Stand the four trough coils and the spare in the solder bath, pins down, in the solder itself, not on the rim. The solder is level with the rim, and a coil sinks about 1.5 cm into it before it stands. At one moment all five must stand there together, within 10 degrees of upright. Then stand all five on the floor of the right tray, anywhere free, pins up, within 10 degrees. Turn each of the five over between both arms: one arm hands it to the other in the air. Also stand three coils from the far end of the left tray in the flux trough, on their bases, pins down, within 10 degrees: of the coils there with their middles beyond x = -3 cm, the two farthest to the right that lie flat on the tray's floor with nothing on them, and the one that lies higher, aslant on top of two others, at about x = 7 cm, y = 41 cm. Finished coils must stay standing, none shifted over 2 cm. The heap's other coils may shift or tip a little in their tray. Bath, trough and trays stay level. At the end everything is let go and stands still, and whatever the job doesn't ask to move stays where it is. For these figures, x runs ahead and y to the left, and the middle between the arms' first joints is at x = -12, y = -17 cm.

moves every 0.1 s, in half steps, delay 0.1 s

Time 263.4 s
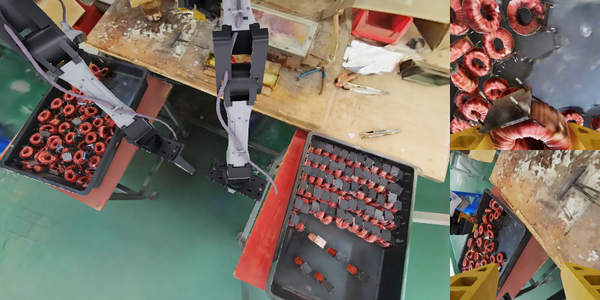C575 R470607392427562528568568527046 L363644374498600499599502486048

L655418615541418461490
L666420601537416452490
L675422587529414443490
L680420575521416435490
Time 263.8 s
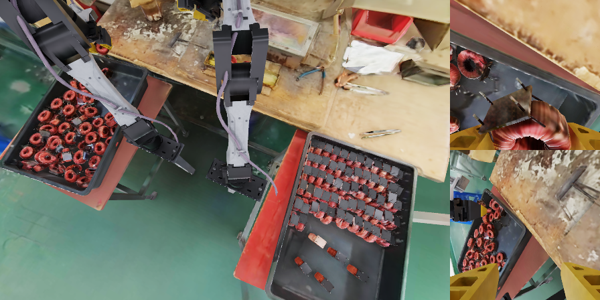C575 R470607392427562528568568527046 L386640391512598514597485521048

L685416562512418431490
L690412553503422426490
L692406534492426422490
L694402523484430419490
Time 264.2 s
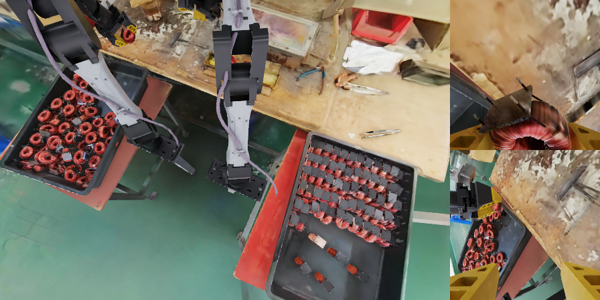C575 R470607392427562528568568527046 L409637400531592523577462551048

L692398506473434418490
L693396492463438416490
L675398478458446423490
L658400471456454428490
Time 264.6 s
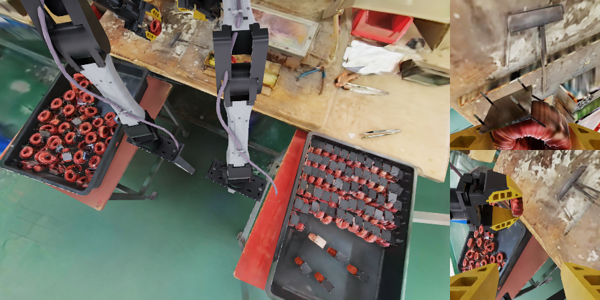C575 R470607392427562528568568527046 L440630403556579523535452580048

L619408471465466443490
L589414472474476455490
L554426479488486470490
L534436484497492479490
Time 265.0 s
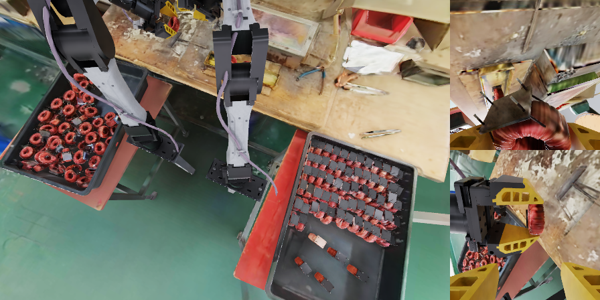C575 R470607392427562528568568527046 L455625400569570519511464593048

L527442487504498485490
L524444489508500488490
L524444489510502489490
L522446490511504490490
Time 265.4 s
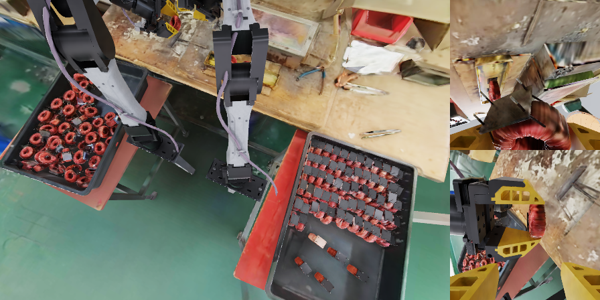C575 R470607392427562528568568527046 L457624400571568519505469595048

L521446488511504490490
L521446488512504492490
L522446490512504492490
L520446491511504490490
L519446489511504490490
L520446491512504492490
L520446491512504492490
L520446491512504492490
L520446491512504492490
L520446491512504492490
L518452492512504492490
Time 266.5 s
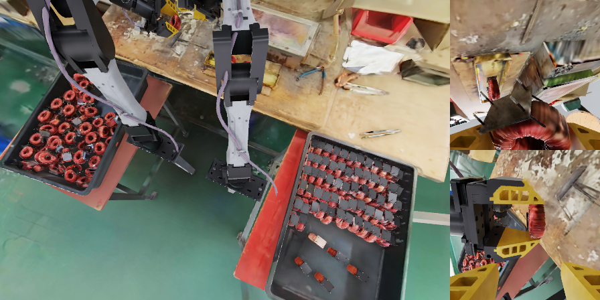C575 R470607392427562528568568527046 L457622400572567519505468595048

L515464493507502492490
L507480497
L504492500
L502494499
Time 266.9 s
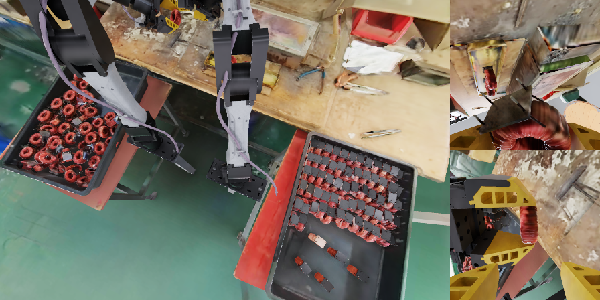C575 R470607392427562528568568527046 L459618399574564521505464593048

L502494499
L502494499
L502494499
L502496499
L502496499
L502496499
L502496499
L502496499
L502496499
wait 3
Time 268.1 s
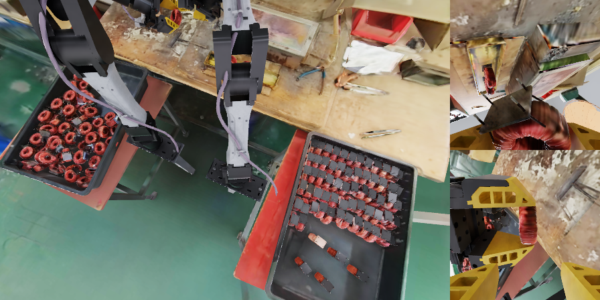C575 R470607392427562528568568527046 L459617399574563521504464593048

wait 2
R481514507502500499508
R464528512501500497508
R450550516
R433570511490500498500
